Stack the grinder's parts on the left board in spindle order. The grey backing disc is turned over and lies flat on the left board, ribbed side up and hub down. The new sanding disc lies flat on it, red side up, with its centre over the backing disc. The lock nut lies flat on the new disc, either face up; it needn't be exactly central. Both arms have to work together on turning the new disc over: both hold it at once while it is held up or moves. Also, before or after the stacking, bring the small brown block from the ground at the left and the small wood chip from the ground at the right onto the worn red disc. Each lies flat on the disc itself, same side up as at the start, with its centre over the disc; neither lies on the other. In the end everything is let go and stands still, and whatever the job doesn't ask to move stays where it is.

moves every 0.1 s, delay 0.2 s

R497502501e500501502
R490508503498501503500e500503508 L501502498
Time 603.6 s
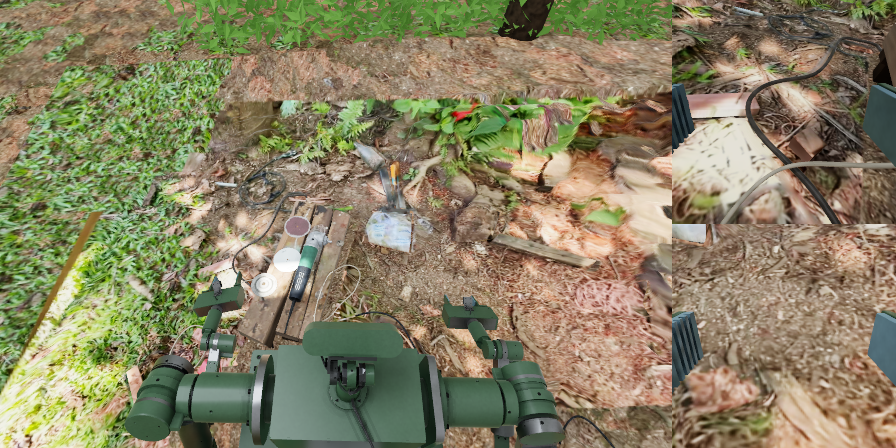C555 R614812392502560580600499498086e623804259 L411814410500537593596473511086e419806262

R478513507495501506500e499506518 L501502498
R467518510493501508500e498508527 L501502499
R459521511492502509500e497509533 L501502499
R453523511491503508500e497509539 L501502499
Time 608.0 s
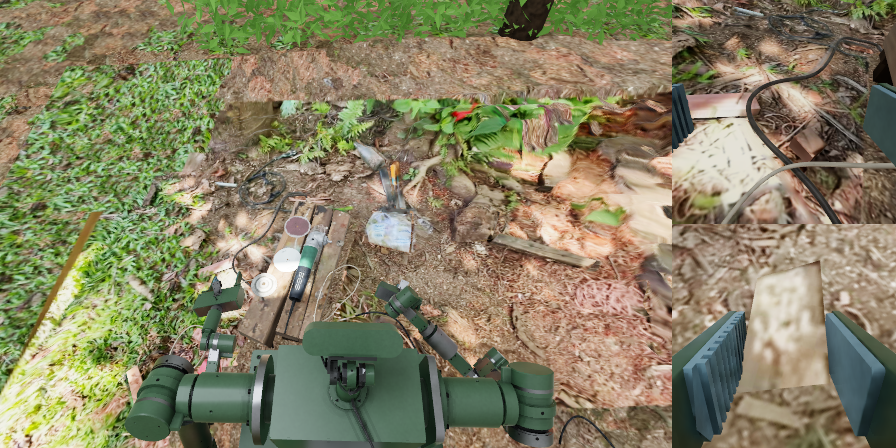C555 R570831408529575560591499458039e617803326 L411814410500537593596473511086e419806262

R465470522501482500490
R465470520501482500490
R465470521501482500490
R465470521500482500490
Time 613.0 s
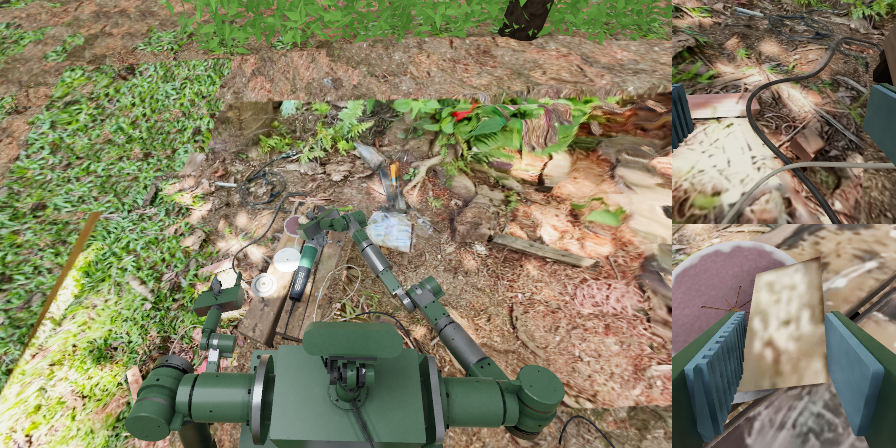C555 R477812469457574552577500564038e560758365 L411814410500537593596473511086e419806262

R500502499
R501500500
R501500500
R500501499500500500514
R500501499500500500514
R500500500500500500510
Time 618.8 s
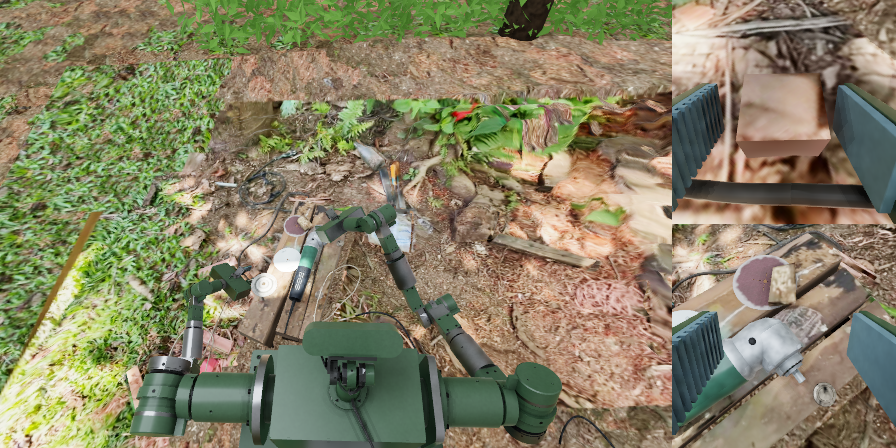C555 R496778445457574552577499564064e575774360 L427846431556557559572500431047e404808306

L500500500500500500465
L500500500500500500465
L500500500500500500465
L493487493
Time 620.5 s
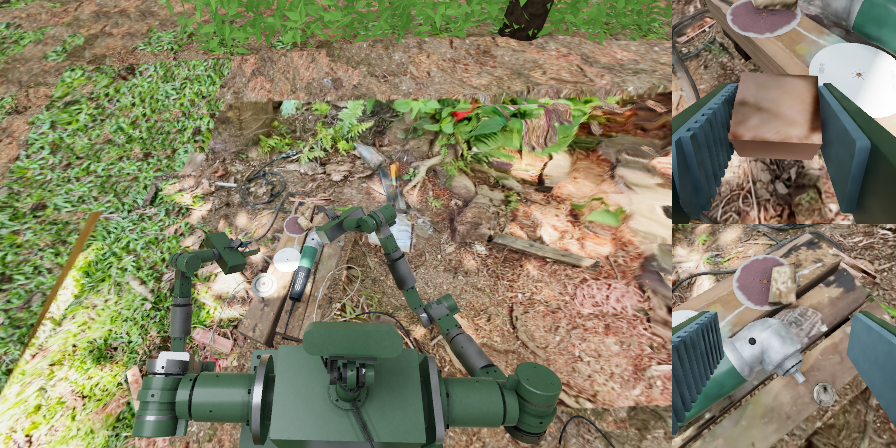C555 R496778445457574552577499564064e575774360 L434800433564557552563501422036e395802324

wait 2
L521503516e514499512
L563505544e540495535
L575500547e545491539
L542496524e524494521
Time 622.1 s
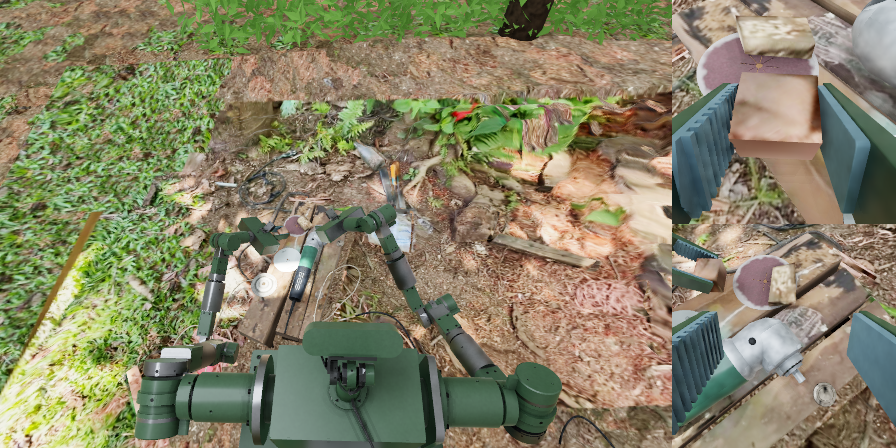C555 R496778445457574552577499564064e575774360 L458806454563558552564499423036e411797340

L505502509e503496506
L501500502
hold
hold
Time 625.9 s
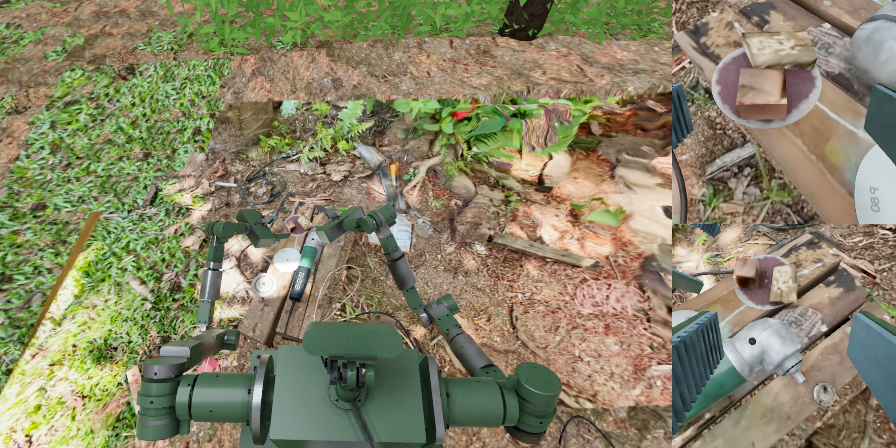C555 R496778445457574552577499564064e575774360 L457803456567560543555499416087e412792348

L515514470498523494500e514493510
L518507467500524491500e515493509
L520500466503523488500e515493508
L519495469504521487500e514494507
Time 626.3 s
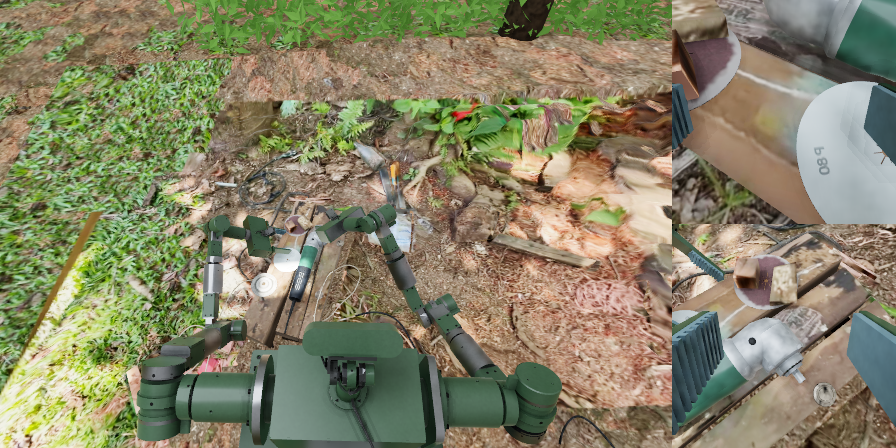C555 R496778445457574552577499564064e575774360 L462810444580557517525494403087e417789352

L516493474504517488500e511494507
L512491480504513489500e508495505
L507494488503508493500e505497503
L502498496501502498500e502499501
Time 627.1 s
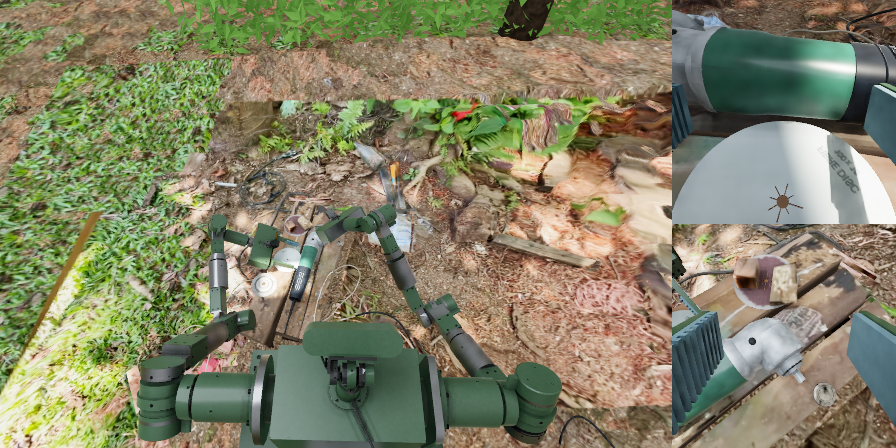C555 R496778445457574552577499564064e575774360 L470808429592538491490501400087e423786355

L500504500e499500500
L500511500e498500500
L500512500e497500500
L500506500e498500500
hold
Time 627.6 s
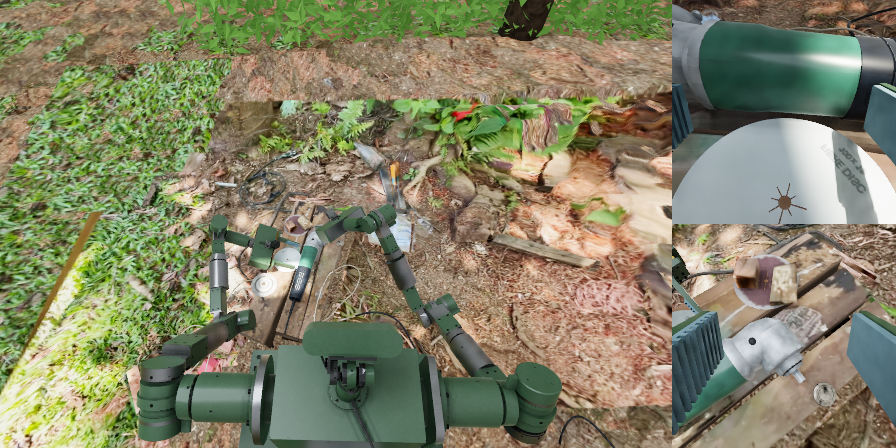C555 R496778445457574552577499564064e575774360 L471809430592537491491501400087e423786355

hold
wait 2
L501502499
L502504498
L502504498
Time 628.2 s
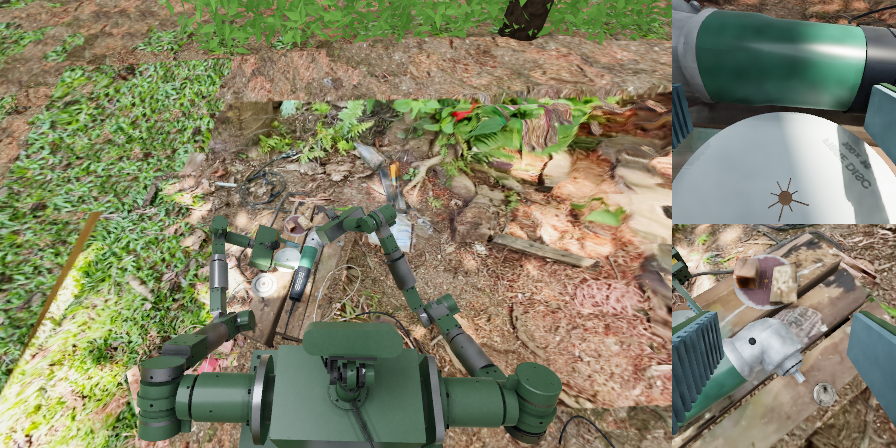C555 R496778445457574552577499564064e575774360 L471810430592537492491501400087e423786355

L501504499
L500504499
L500505499
L500505500
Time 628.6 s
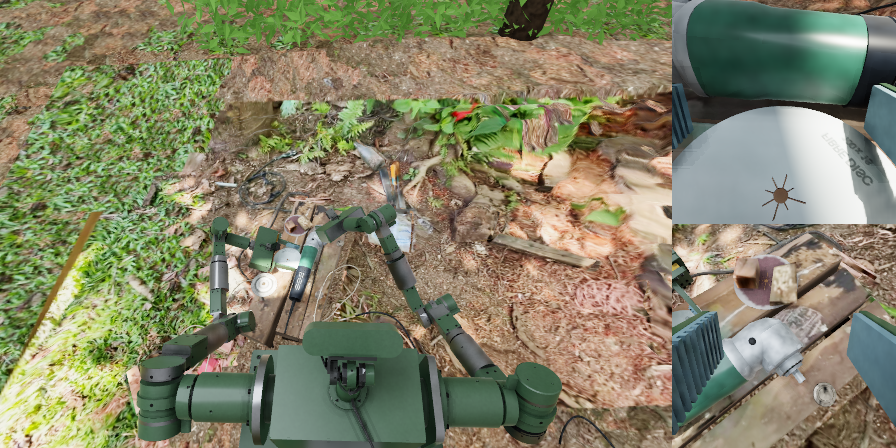C555 R496778445457574552577499564064e575774360 L471812429592537492491501400087e423787354

L500505500
L500505500
L500500500
L500500500
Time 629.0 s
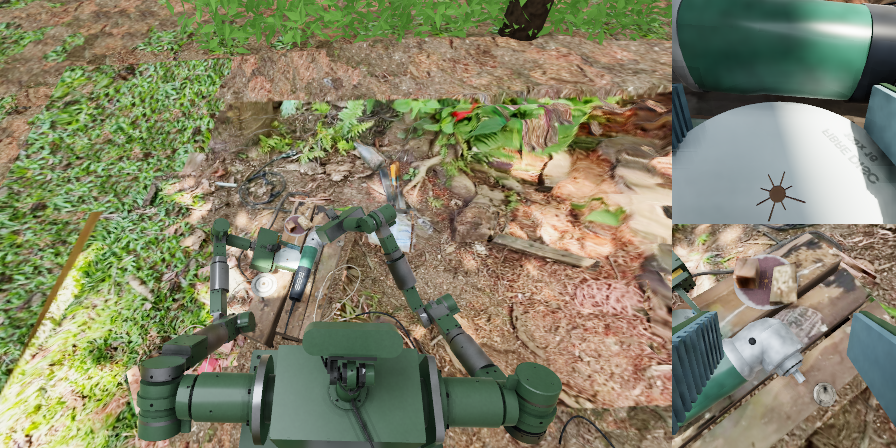C555 R496778445457574552577499564064e575774360 L472813429593537492491501400087e423787354

hold
hold
L493501502
L485502504
L482502505
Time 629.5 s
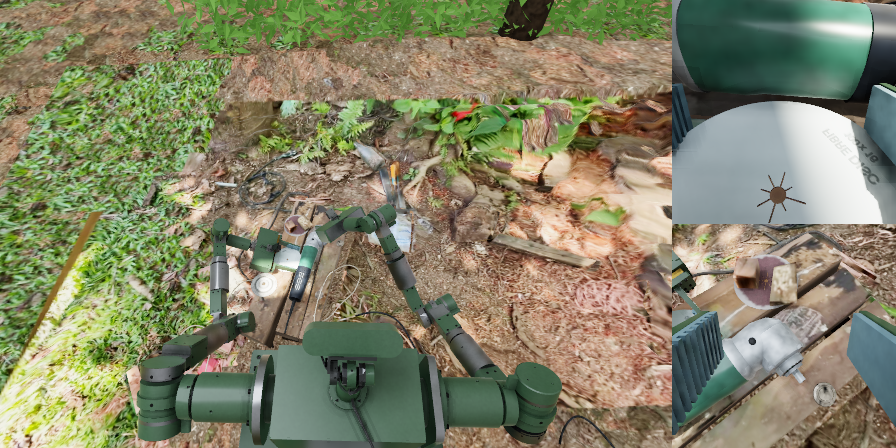C555 R496778445457574552577499564064e575774360 L471813429593536491490501400087e422787355

L481502505
L482501504
L482502504
L489493502
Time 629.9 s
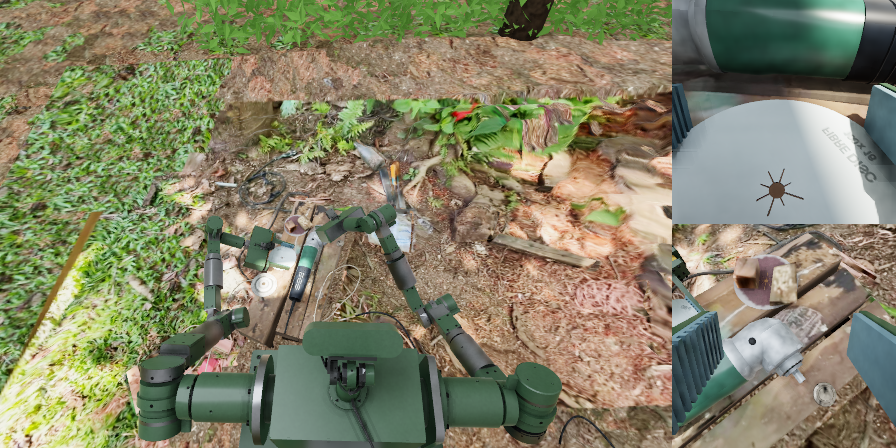C555 R496778445457574552577499564064e575774360 L466813431593536491491500400087e419785357

L496484501
L488478492493499500500
L478476483486499499500
L472474478484499499500
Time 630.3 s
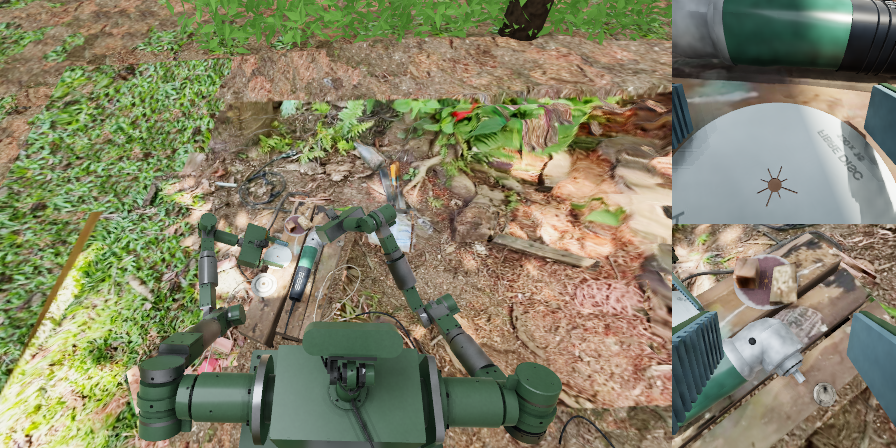C555 R496778445457574552577499564064e575774360 L460810431592537491491498400087e415784358

L468471477482498500500
L467471476481498500500e477502495
L468471476482498500500e472502493
L466471475482498500500
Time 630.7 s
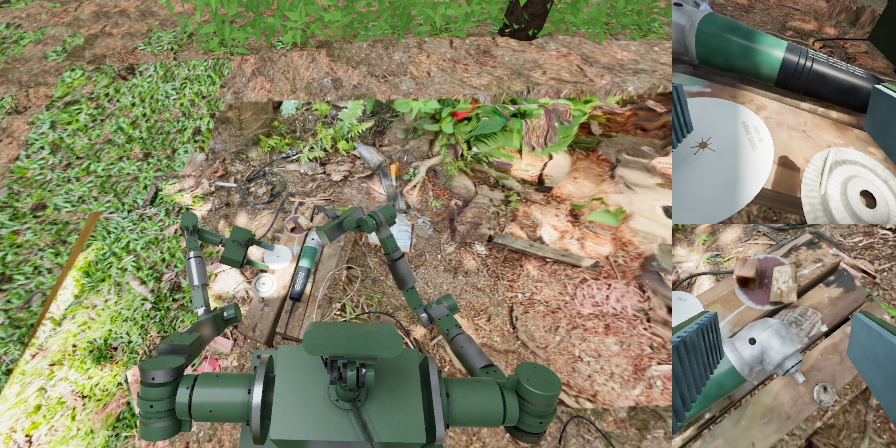C555 R496778445457574552577499564064e575774360 L448799422593533484493472404087e412784357

L467471476482498500500
L481483487490499500500e483499496
L496497497e487501495
hold
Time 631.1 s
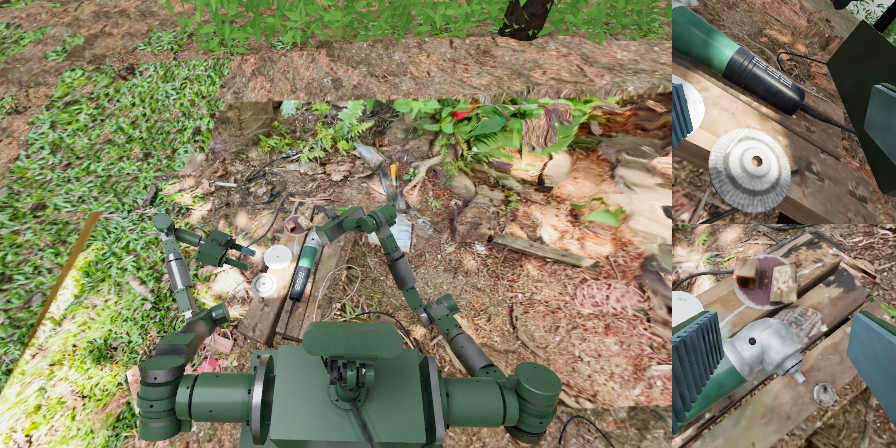C555 R496778445457574552577499564064e575774360 L435788412593529479496449414087e404784356

hold
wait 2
L500502500498500499500e498499500
L500506500492501499500e495498501
L501511499484501499500e490496501
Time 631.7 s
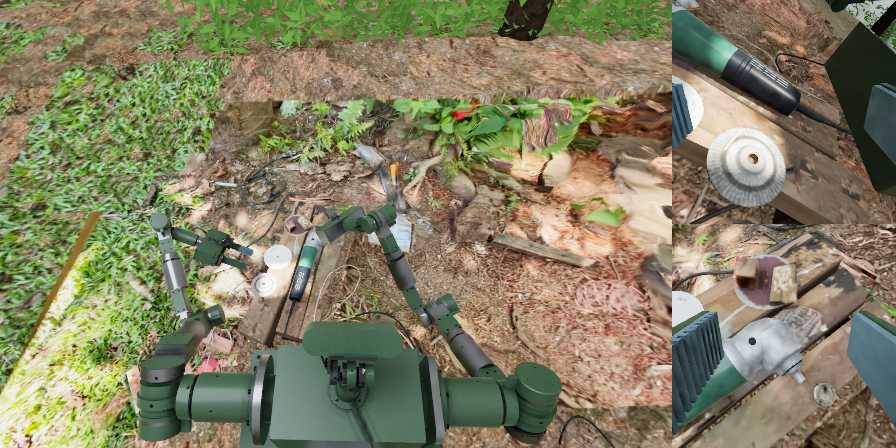C555 R496778445457574552577499564064e575774360 L434786412593528479496448415087e400784355

L500517499477500499500e486496501
L498521498473499499500e483494501
L496524497469498499500e482494500
L494526496468497500500e481493501
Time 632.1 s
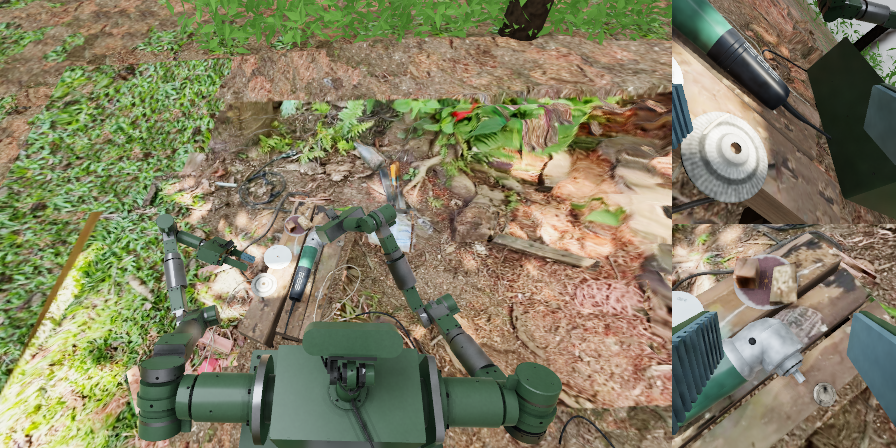C555 R496778445457574552577499564064e575774360 L434793411594519471495426433087e396783355

L491526494468496501500e482493500
L489525494470496501500e483493500
L489522494474496501500e485492501
L491517495480496502500e489495500
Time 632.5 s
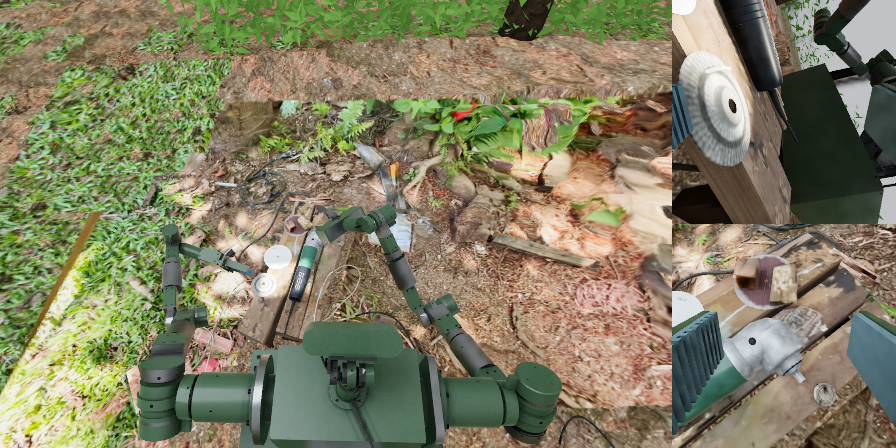C555 R496778445457574552577499564064e575774360 L432802409595507469497405470087e389780355

L494511497488498501500e494497500
L497504499496499500500e497497501
hold
hold
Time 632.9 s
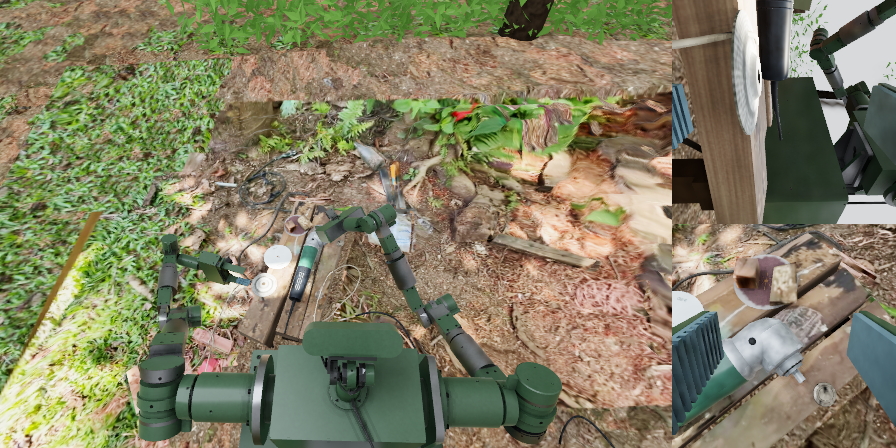C555 R496778445457574552577499564064e575774360 L429810407596500473499400499087e384778356

hold
hold
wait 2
L507509498500500500464
L515518495500500500464
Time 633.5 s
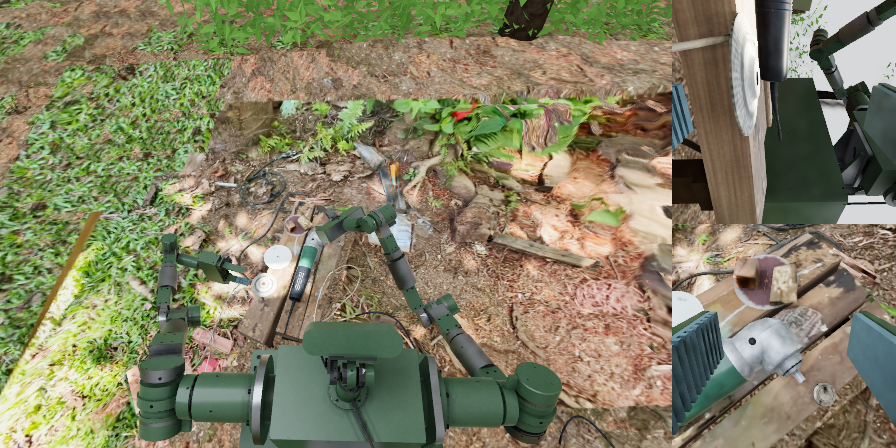C555 R496778445457574552577499564064e575774360 L428809408596500473499400499087e384778356

L516516495500500500473
L514511495499500500489
L510505497500500500495
L507502498
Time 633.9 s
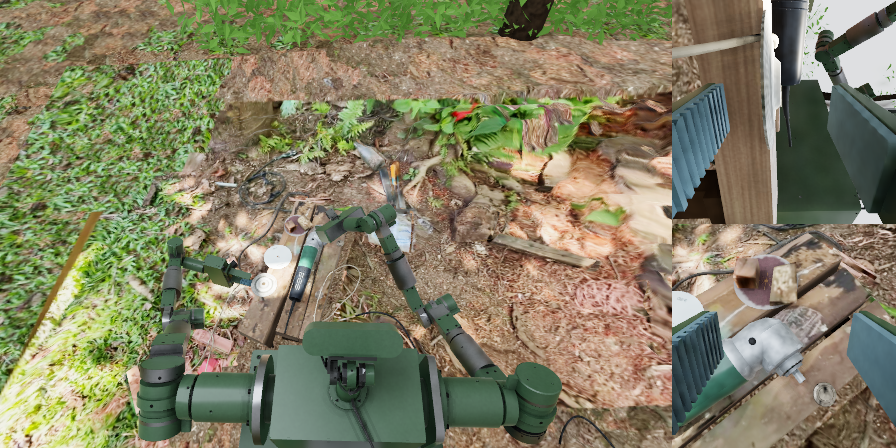C555 R496778445457574552577499564064e575774360 L433814406597500474499400499048e386780355

L503500499500500500460e495501496
L501500499500500500460e494499498
L499500499500500500470
L500500500500500500490
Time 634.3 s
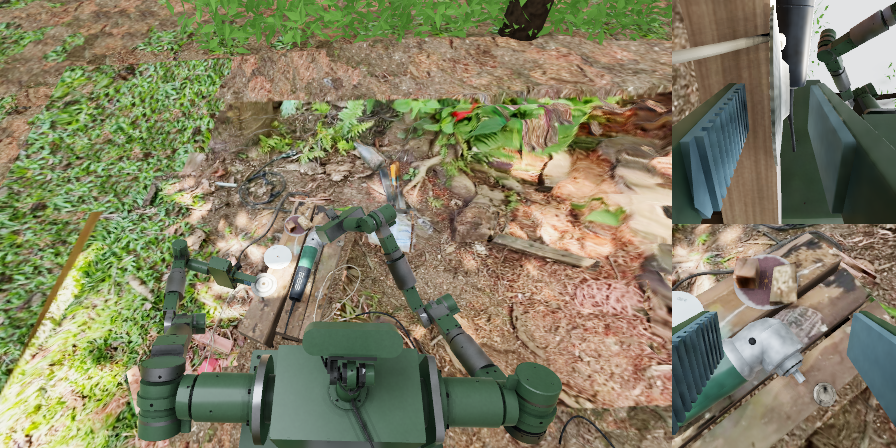C555 R496778445457574552577499564064e575774360 L436815405596500473499400499020e387782353

hold
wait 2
L500488500
L499475500
L499466500
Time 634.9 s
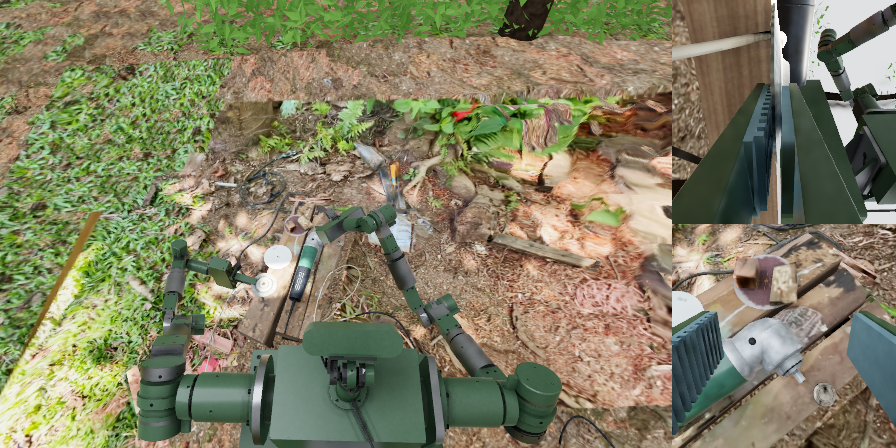C555 R496778445457574552577499564064e575774360 L436814405596500473500400499004e386782352

L499460499
L499476499e490502492
L499495499e491498497
hold
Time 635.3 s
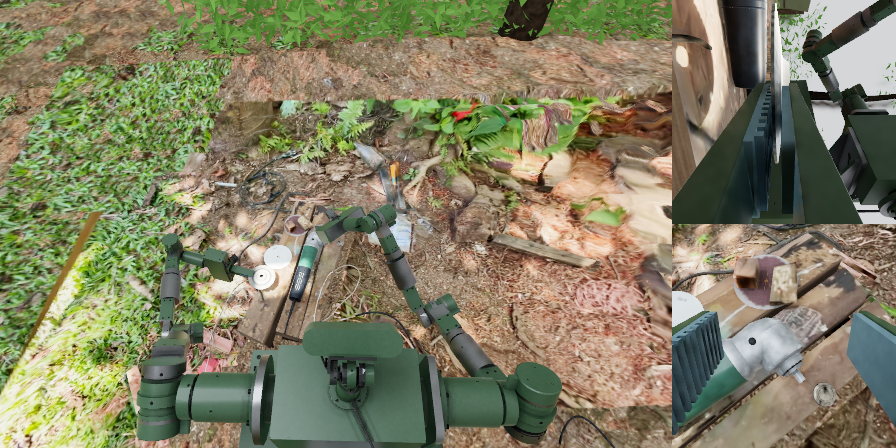C555 R496778445457574552577499564064e575774360 L436800406596500474499400499004e385786346

hold
L500499500478500506497
L500500500456500512497
L500500500452500513497
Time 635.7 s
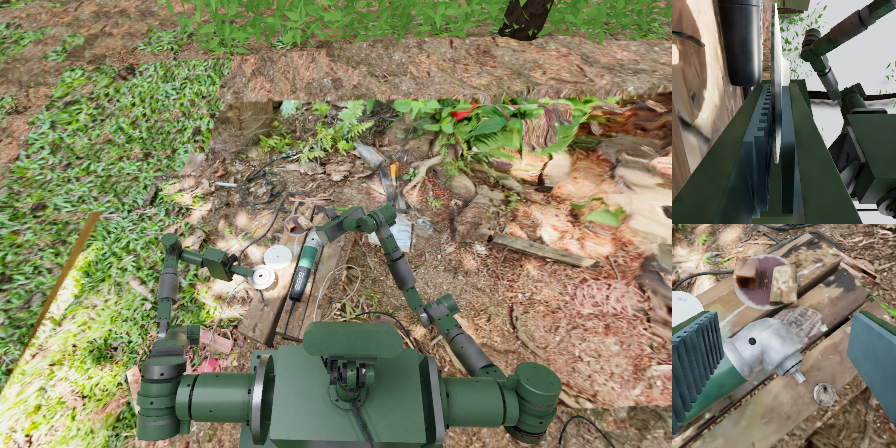C555 R496778445457574552577499564064e575774360 L435800405596500473502400507004e383785346

L500500501452500513497
L500500500451500513497
L500500500453500513497e484492499
L499500500452500513497e484491500
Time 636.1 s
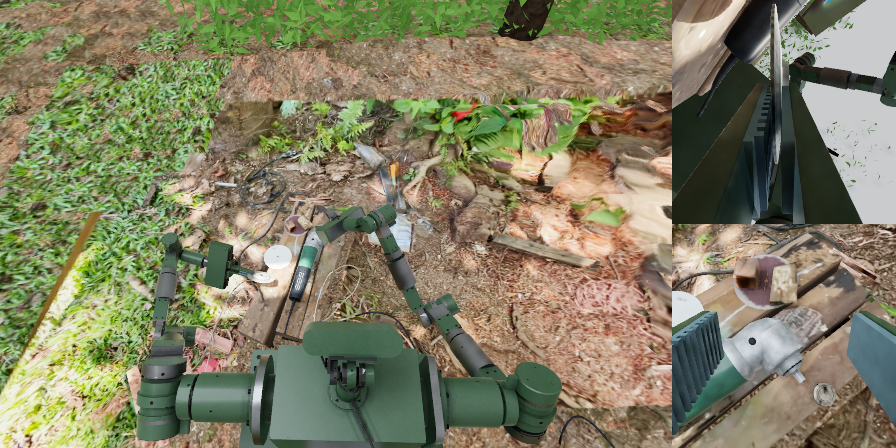C555 R496778445457574552577499564064e575774360 L436800405596500474520433571004e379784345

L499500499452500513497
L500500500452500513497
L500500500451500513497
L499500500451500513497
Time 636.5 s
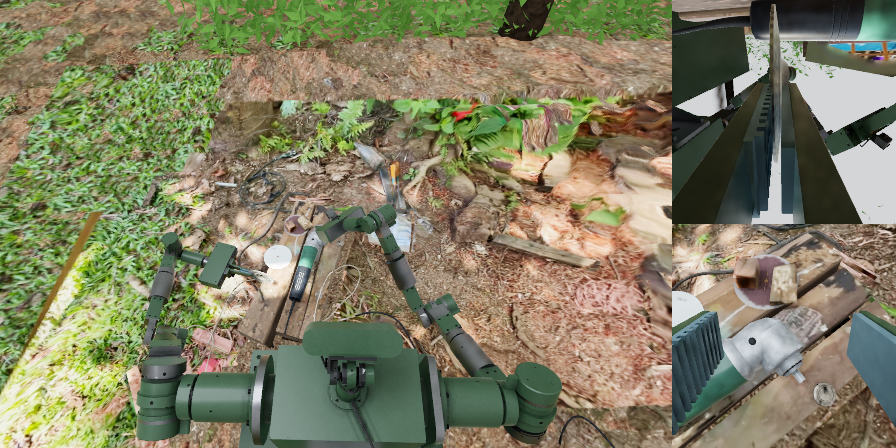C555 R496778445457574552577499564064e575774360 L435800406597500474526494596004e374782345

L499500500452500513497
L500500501452500514497
L500500501452500513497
L499500500451500513497
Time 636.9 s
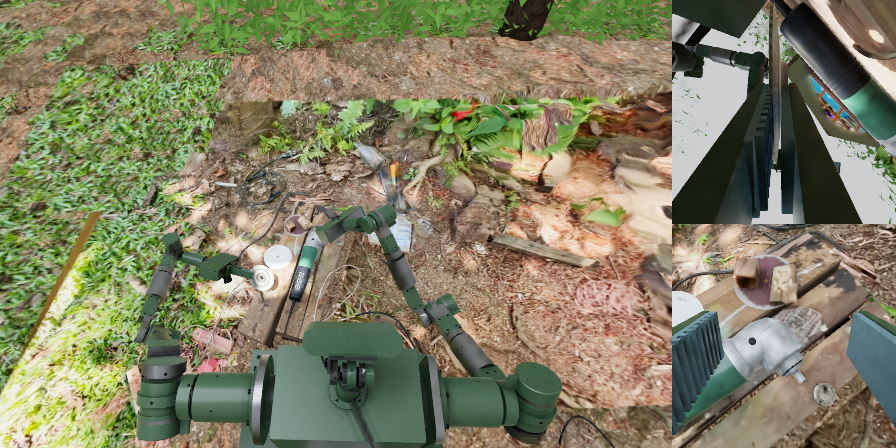C555 R496778445457574552577499564064e575774360 L436800405596500473518574565004e370778345

L499500500451500513497
L499499500474500507497
L500499500496500502497e493492503
Le495493503
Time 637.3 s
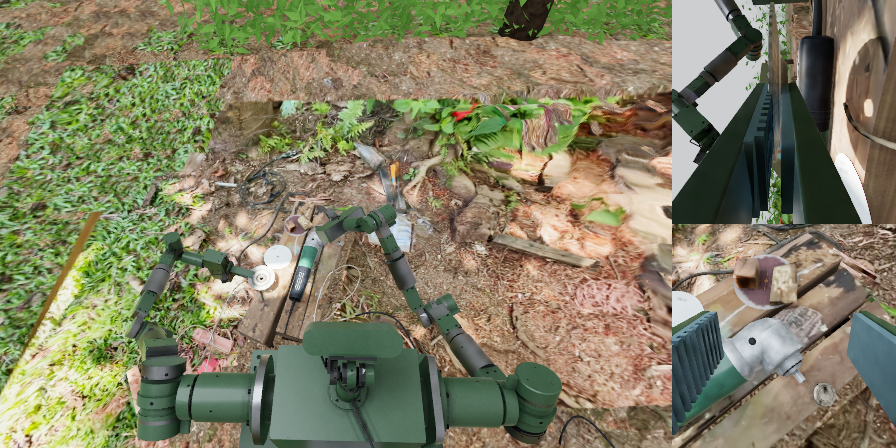C555 R496778445457574552577499564064e575774360 L436801405596500473501600502004e366774346

hold
hold
hold
L500510501e506501505
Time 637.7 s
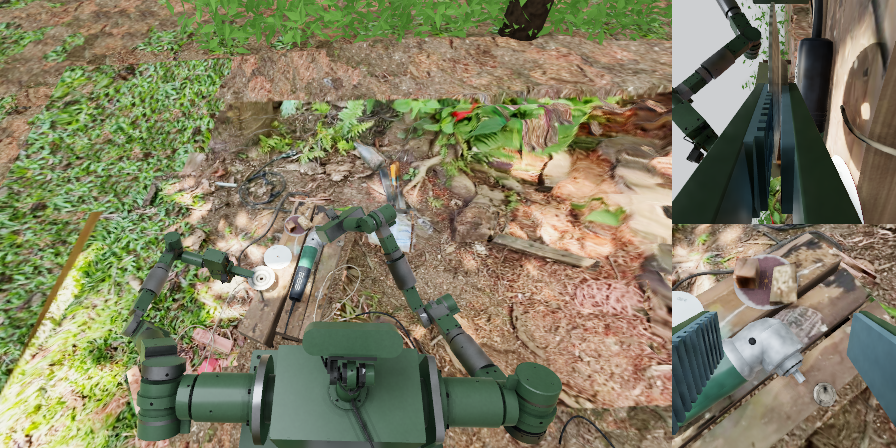C555 R496778445457574552577499564064e575774360 L436801405596501473499600500004e365773347

L501528501e516504511
L503530499e518505512
L503514499e510502506
L501502500
hold
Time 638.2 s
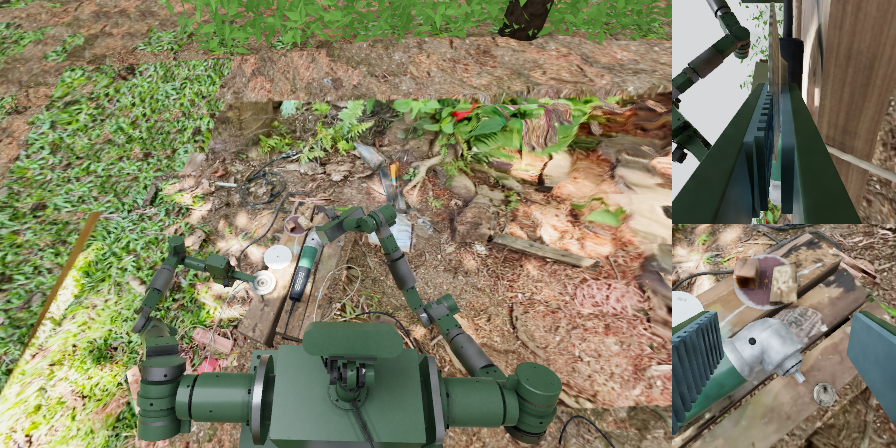C555 R496778445457574552577499564064e575774360 L436810405596501474499600500004e369774349

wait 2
L500508500
L500516500
L501512500
L501506500
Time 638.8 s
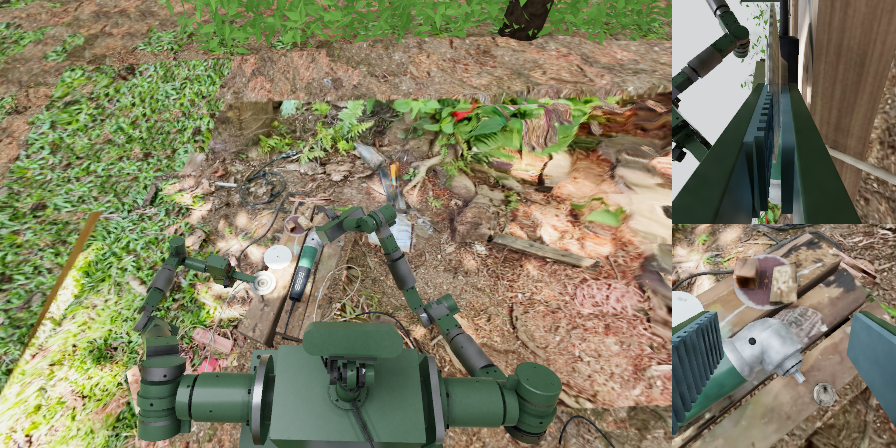C555 R496778445457574552577499564064e575774360 L436812405597501474500600501004e370774351

L500503500500500499540e501495506
L500501500500500499540e500495505
L500500501499500500530
L500500500500500501510
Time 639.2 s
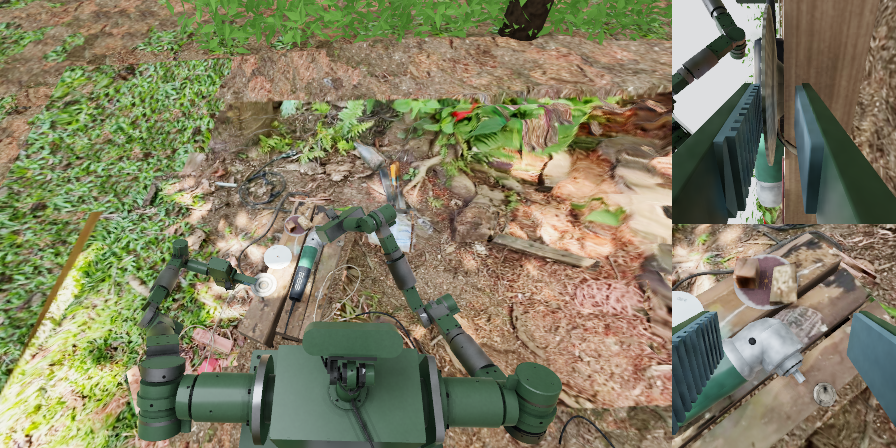C555 R496778445457574552577499564064e575774360 L436815405596500473500600500027e373773353

hold
hold
hold
hold
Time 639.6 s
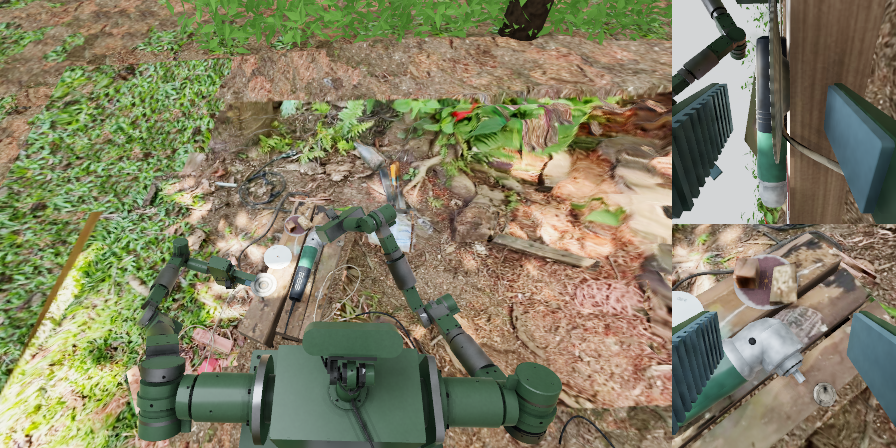C555 R496778445457574552577499564064e575774360 L436814406596500473500600501046e372773354

L492491502
L484482505
L477474507500500500540
L474469507500500500540
L484481504500500500524
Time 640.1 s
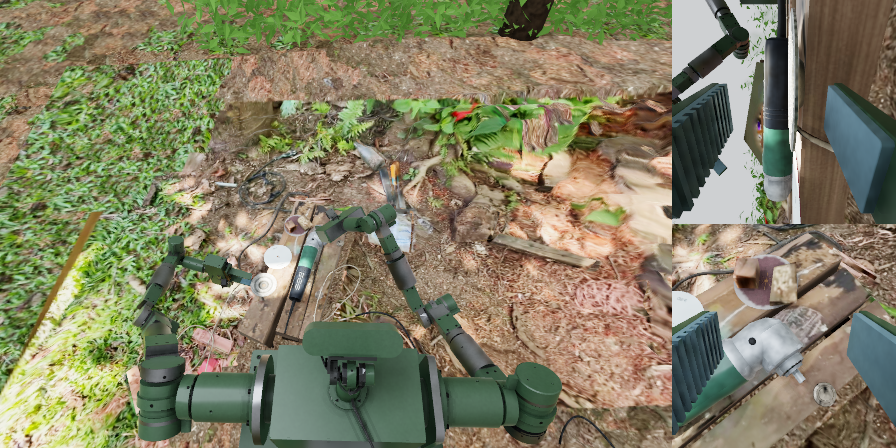C555 R496778445457574552577499564064e575774360 L432810406596500473500600500054e370771354

L496495501e495492503
Le497495503
hold
hold
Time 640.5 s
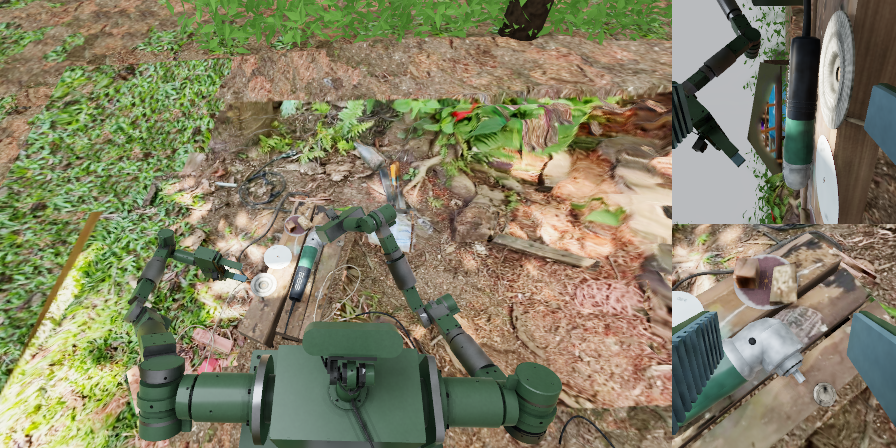C555 R496778445457574552577499564064e575774360 L427803408596500473500600501087e366766354

hold
hold
hold
L502501504500498500500e500501499
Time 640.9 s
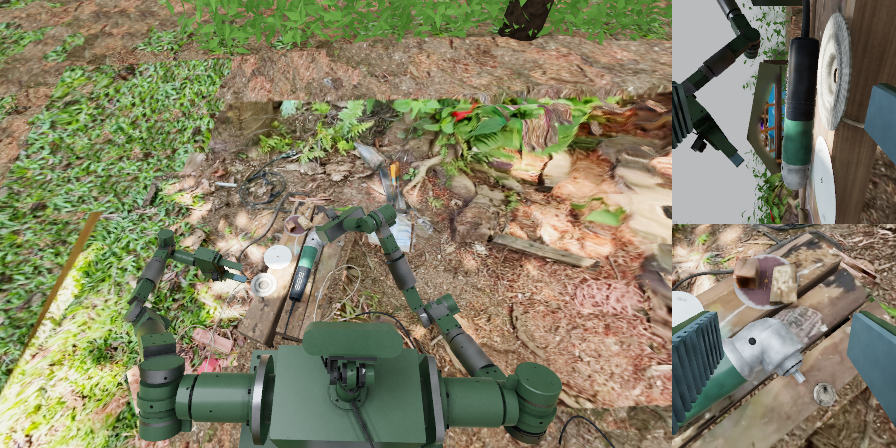C555 R496778445457574552577499564064e575774360 L427803408596500473500600500087e365766354

L507504512501494500500e498503496
L513508521501488500500e496506491
L515510528501484500500e494509486
L514510532501482500500e495510485
L513509533500482500500e494510485
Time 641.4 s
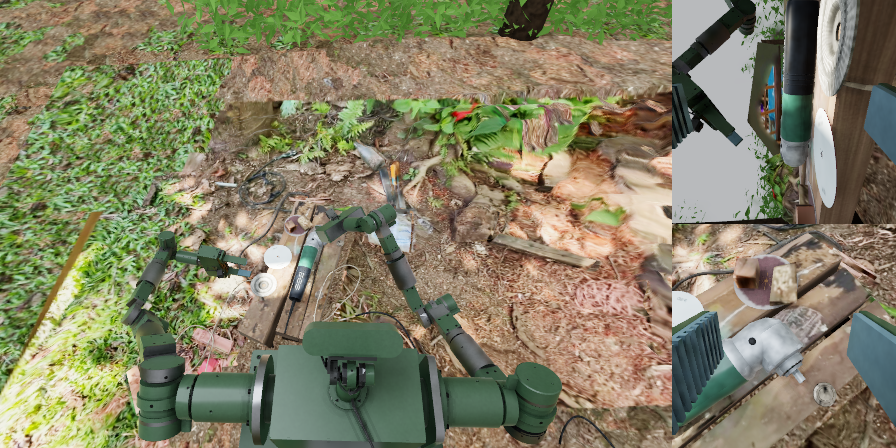C555 R496778445457574552577499564064e575774360 L430804414599500483500600502087e364767353

L509508529499483499500e494508486
L505506523498486499500e495506488
L502504513498492500500e497504492
L501501504499497500500e499502496
